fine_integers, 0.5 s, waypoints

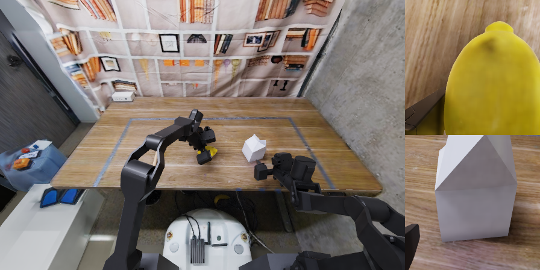R 384 -250 84, 90 18 -40, 19 -98 -1, 86. L 467 11 44, 16 -45 -88, -97 -22 -6, 51. Camera -3 30 641, 70 1 -72, 0 -100 -1
38440,-24987,8360,-25282,-2327,-16503,8564,46676,1104,4379,21840,-17774,6137,5124

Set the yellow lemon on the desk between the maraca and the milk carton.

38448,-25011,8381,-25253,-2379,-16543,8600,46578,875,3586,21847,-17790,6195,3457
